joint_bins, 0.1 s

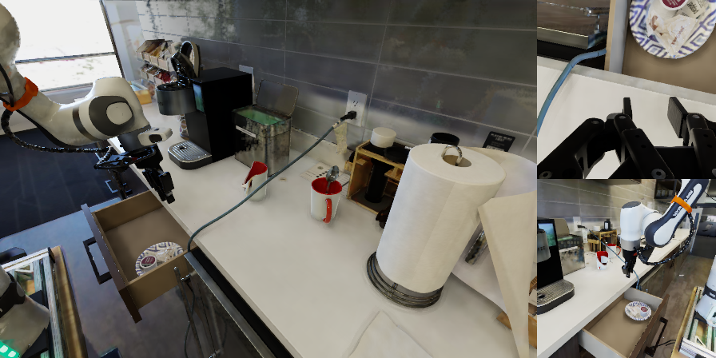R joints -3 -9 23 -153 -25 146 30, 401 99 272, 10 -26 -96, -14 95 -27, 40. Camera 244 -578 749, 53 65 -55, 77 -63 0

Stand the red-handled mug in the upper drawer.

126 129 125 131 129 129 120 117
